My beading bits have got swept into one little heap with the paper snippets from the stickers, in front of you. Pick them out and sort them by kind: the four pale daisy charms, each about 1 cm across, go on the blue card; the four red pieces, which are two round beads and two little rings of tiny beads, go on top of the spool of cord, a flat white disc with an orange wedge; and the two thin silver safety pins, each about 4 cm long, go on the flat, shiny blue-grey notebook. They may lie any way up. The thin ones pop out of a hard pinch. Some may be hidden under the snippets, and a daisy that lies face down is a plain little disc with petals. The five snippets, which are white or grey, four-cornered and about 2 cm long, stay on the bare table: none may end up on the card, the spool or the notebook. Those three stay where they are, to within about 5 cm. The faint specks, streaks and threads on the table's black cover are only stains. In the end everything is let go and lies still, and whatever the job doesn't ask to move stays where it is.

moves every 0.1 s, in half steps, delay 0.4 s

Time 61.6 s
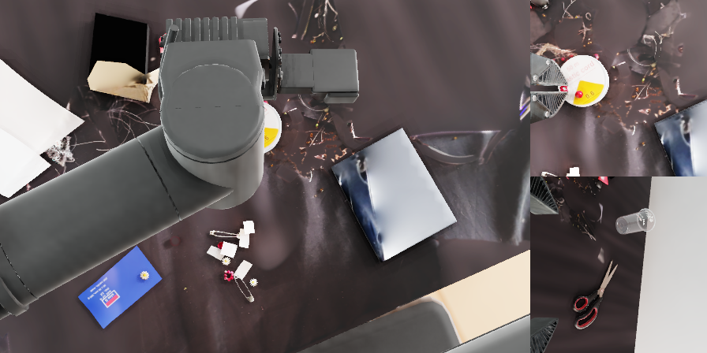C577 R568661328452559565581502558108e606647211 L488707307500600501504501400009e438629247

hold
hold
L502500499500500500507
L501500498500500500507
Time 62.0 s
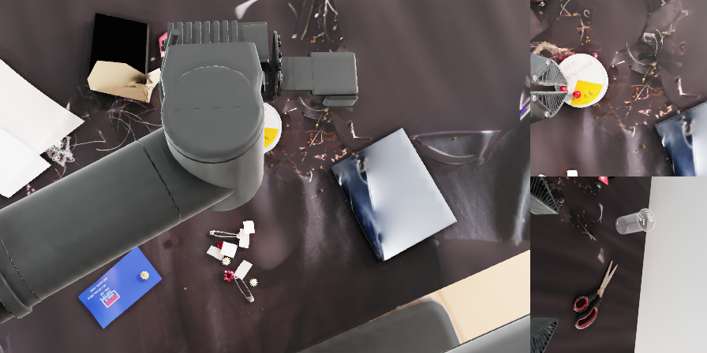C577 R568661328452559565581502558108e606647211 L488709307500600500504500400009e438629247

L500500500500500500505
hold
hold
hold
hold
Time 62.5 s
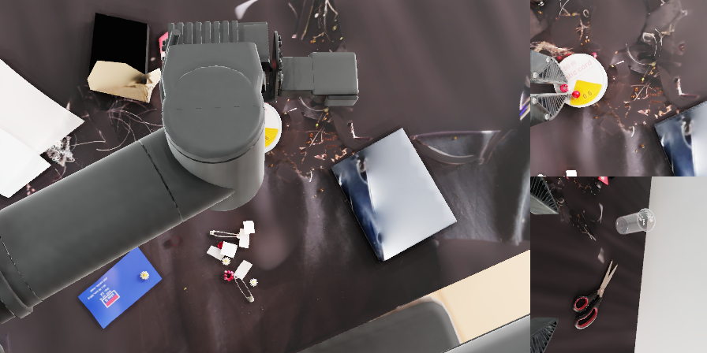C577 R568661328452559565581502558108e606647211 L488709307500600500504500400014e438629247

L500484500
L500466500
L503468482
L506480462
L512492439
L515496429
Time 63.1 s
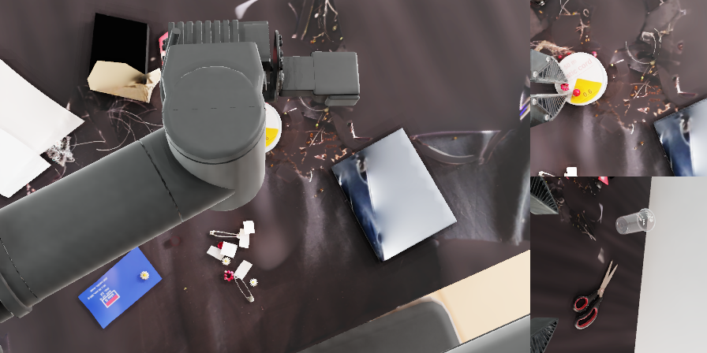C577 R568661328452559565581502558108e606647211 L488707307500600500504500400015e438629247

L517498424
L511500451
L511502451
L510502441
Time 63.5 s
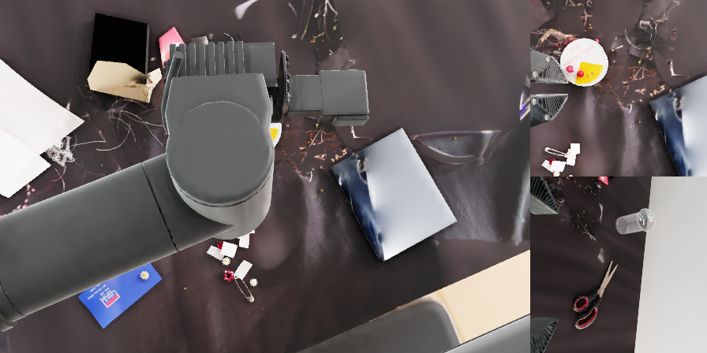C577 R568661328452559565581502558108e606647211 L490703297500600501505501400015e434628245

L517508424
L509506451
L509508453
L509508453
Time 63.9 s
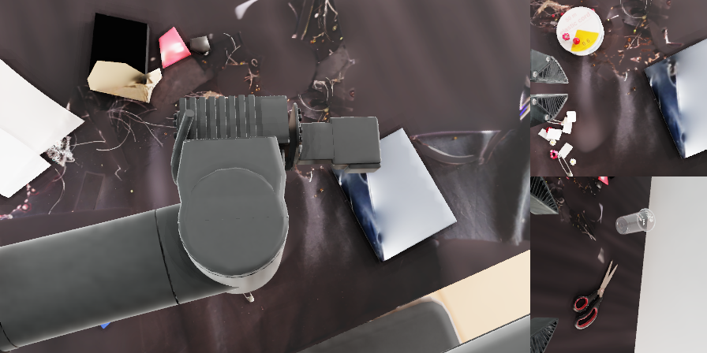C577 R568661328452559565581502558108e606647211 L493703286500600501505501400015e433630243

L511512445
L510510457
L507510460
L503508474
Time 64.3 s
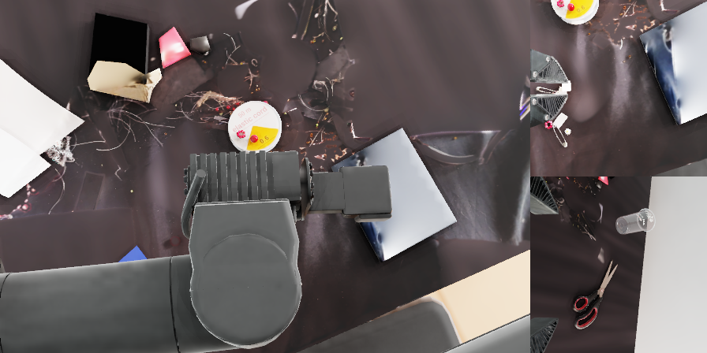C577 R568661328452559565581502558108e606647211 L494704277500600501505501400015e432631241

L501510480
L500508484
L500508484
L500506485
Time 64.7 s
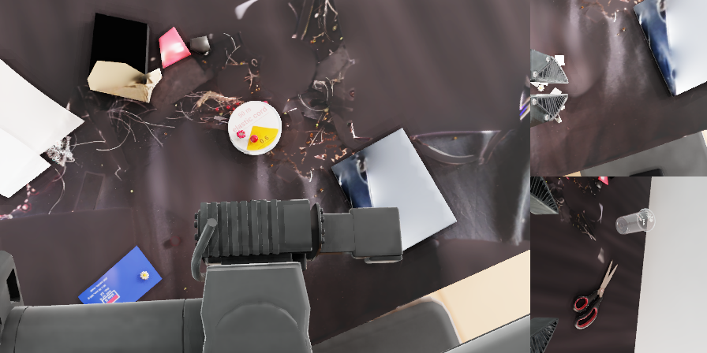C577 R568661328452559565581502558108e606647211 L496705268500600501504501400015e433635236

L500506485
L500508485
L499508487
L498504491
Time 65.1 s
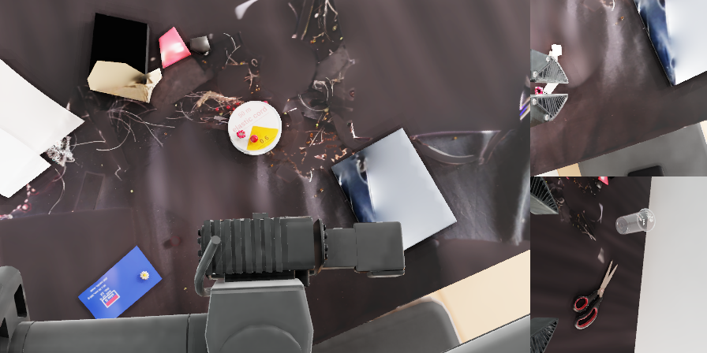C577 R568661328452559565581502558108e606647211 L497706266500600501504501400015e434637234

L499502496
hold
hold
hold
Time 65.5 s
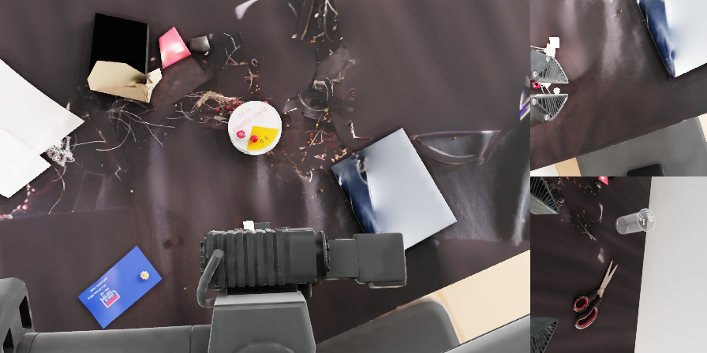C577 R568661328452559565581502558108e606647211 L497707264500600501504501400015e434638233

hold
L501512498
L501522496
L501522496
L499518498
L498512499
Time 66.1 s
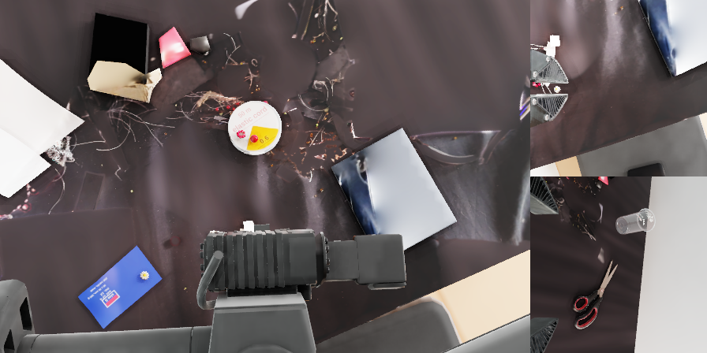C577 R568661328452559565581502558108e606647211 L497708264500600501504501400015e434639232

L498508499
L498508501
L498508501
L496506499
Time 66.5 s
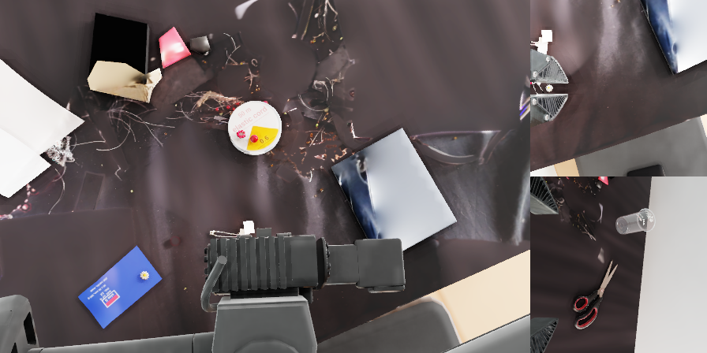C577 R568661328452559565581502558108e606647211 L498711263500600501504501400015e435641229

L494502500
L490502499e496506482
L486502498e493506479
L488504497
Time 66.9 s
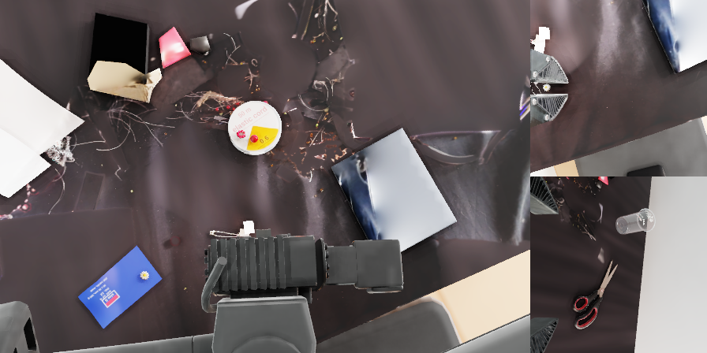C577 R568661328452559565581502558108e606647211 L498713263500600501504501400015e435642227

L490504497
L494504498
L495504496
L495504496
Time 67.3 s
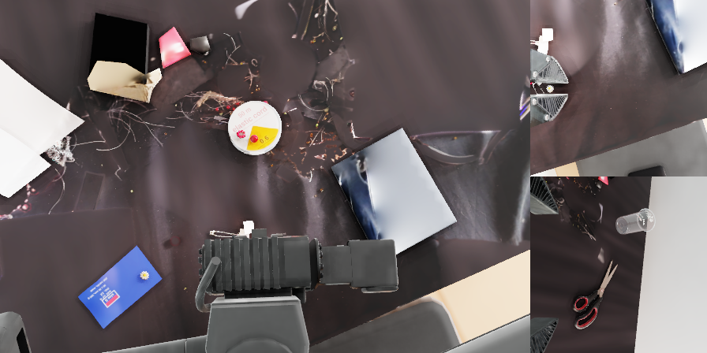C577 R568661328452559565581502558108e606647211 L496713263501600501504501400015e434642225

L495504496
L495504496
L495504496
L495504496
L495504496
L495504496
L495504496
L495504496
L495504496
L495504496499500502493
L495504496499500502493
L495504496498500501495
L497504497
L497504497
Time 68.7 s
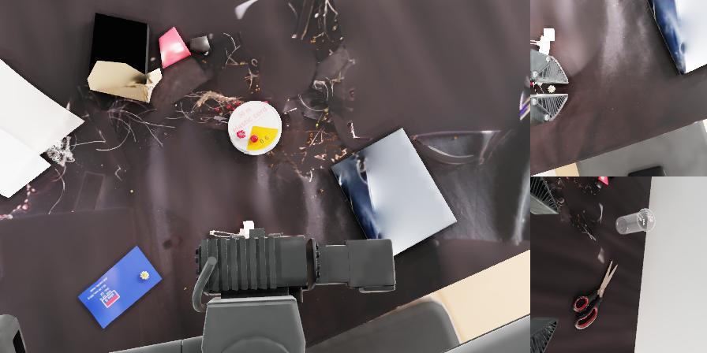C577 R568661328452559565581502558108e606647211 L496713263501600501504501400013e434642225

L497504497
L497504497
L497494497
L497486497
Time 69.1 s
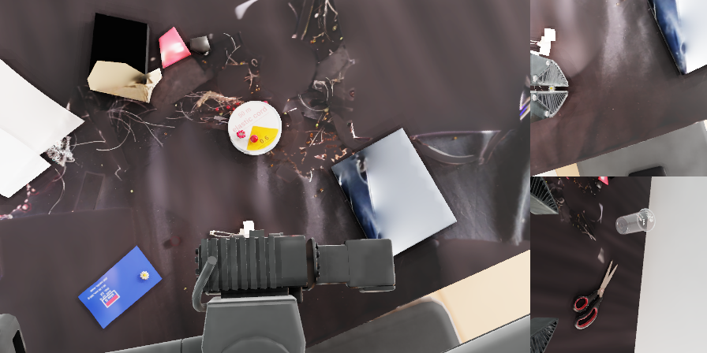C577 R568661328452559565581502558108e606647211 L496713263500600501504501400008e434642225

L499464502
L501448504
L502464507
L502486509
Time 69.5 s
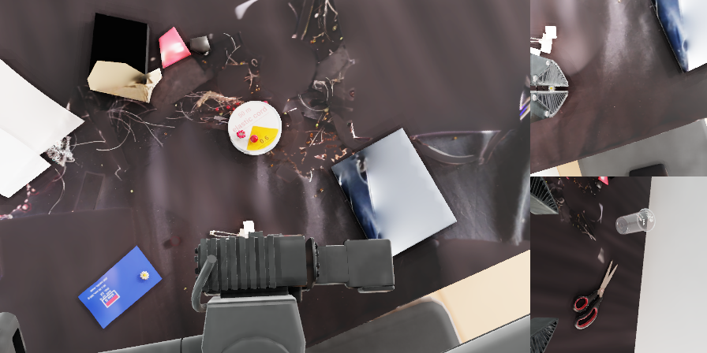C577 R568661328452559565581502558108e606647211 L495712262500600499505499400008e434641227

L501496502
L503496503
L502498501
hold
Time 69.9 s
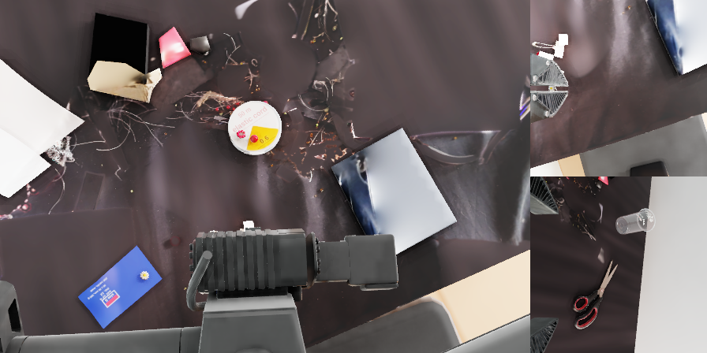C577 R568661328452559565581502558108e606647211 L495706263500600500505500400008e432638232

hold
L476500496
L451502491
L433504486
L429502485
L431502485
L433502488
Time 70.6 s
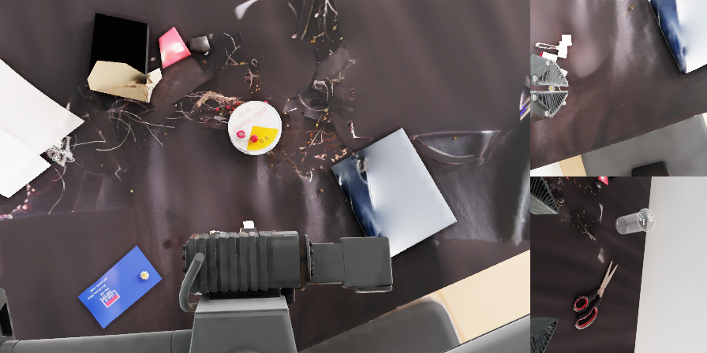C577 R568661328452559565581502558108e606647211 L490706262500600500504500400008e428637228

L431502487
L431502487
L431502487
L433502488
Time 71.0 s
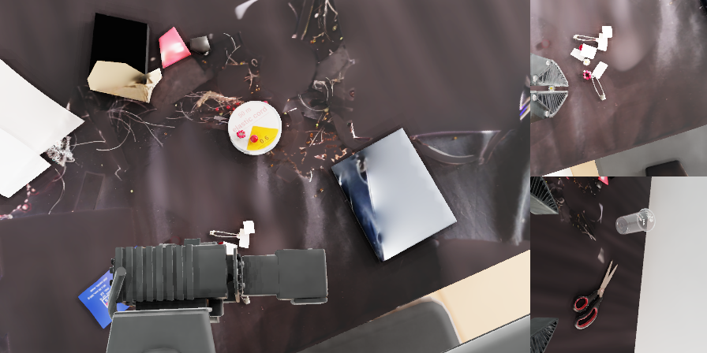C577 R568661328452559565581502558108e606647211 L476706259500600500504500400008e417633216

L439502489
L458500493
L467500493
L469500494
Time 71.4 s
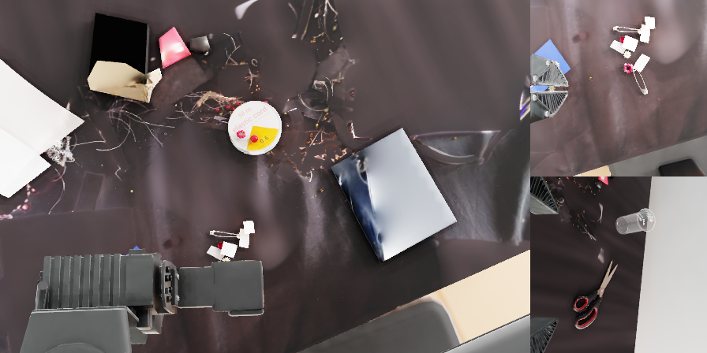C577 R568661328452559565581502558108e606647211 L464707257500600500504500400008e410627206

L468500495
L482500499
L494508500
L500516500
